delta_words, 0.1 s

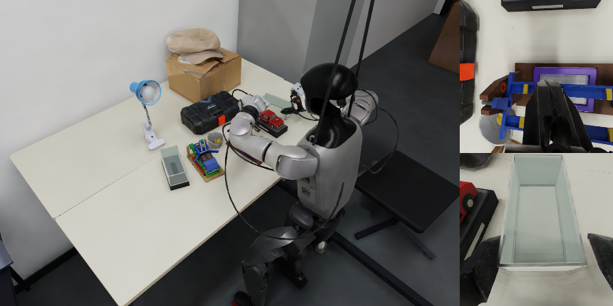R 252 918 1213, -68 56 48, 56 -2 83, 82. L 78 865 1015, 12 91 41, 71 21 -68, 0. Camera 961, 0 71 71, 100 0 0

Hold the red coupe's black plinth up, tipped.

R right 6 up 46 near 19 tipnear 1 cw 5 open 1 L right 0 tipaway 0
